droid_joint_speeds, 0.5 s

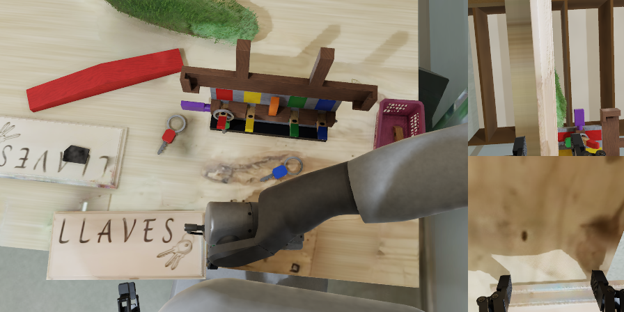R joints 81 -3 -118 -100 -90 -52 13, 191 107 13, -3 17 -98, -98 -17 0, 72. L joints 62 3 16 -80 -117 -19 -80, 74 245 8, 94 35 0, 0 1 100, 41. Camera 130 53 841, 27 5 -96, 17 -99 0

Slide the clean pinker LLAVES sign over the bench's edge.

[-0.04, -0.01, 0.03, 0.02, -0.01, -0.04, 0.01, 0.01, 0.00, 0.00, 0.00, 0.00, 0.00, 0.00, 0.00, 0.43]
